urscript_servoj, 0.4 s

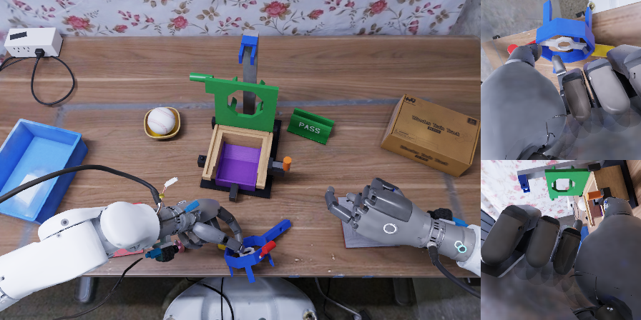R joints -97 -70 13 -112 -97 4 -51, 419 -210 184, 82 30 -49, -6 -80 -59, 40, tips -49 -136 236, -48 -188 236, -19 -143 134, -1 -140 129, 18 -149 122. L joints 26 61 53 -137 -40 57 -8, 340 -5 119, -53 -64 -55, 65 11 -75, 18, tips -56 151 224, -56 178 225, -29 149 127, -8 150 123, 8 157 114. Camera 149 -4 863, 46 -1 -89, -4 -100 -1
servoj([-1.6938, -1.2225, 0.2287, -1.9592, -1.6903, 0.0689, -0.8820]) # right
rq_move(147) # right
set_thumb([-0.049, -0.136, 0.236]) # right
set_index([-0.048, -0.188, 0.236]) # right
set_middle([-0.019, -0.143, 0.134]) # right
set_ring([-0.001, -0.140, 0.129]) # right
set_little([0.018, -0.149, 0.122]) # right
servoj([0.4480, 1.0585, 0.9270, -2.3942, -0.7035, 1.0013, -0.1392]) # left
rq_move(205) # left
set_thumb([-0.056, 0.151, 0.224]) # left
set_index([-0.056, 0.178, 0.225]) # left
set_middle([-0.029, 0.149, 0.127]) # left
set_ring([-0.008, 0.150, 0.123]) # left
set_little([0.008, 0.157, 0.114]) # left

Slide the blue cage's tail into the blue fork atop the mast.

servoj([-1.9092, -1.1630, 0.4382, -2.1012, -2.0075, 0.0049, -0.8286]) # right
